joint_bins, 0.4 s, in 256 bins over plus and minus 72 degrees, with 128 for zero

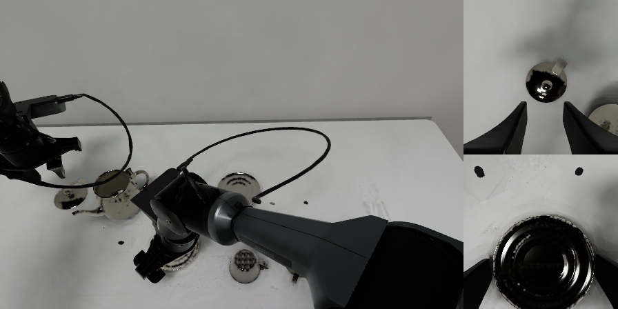R joints 52 141 -109 0 43 0, 344 111 13, 20 24 -95, 77 -64 0, 99. L joints 6 119 -92 5 54 -17, 461 357 95, 19 8 -98, 33 -95 -1, 37. Camera 86 -3 538, 68 0 -73, -2 -100 -2

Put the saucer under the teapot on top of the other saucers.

128 128 127 128 128 128 248 128 128 127 128 129 128 97
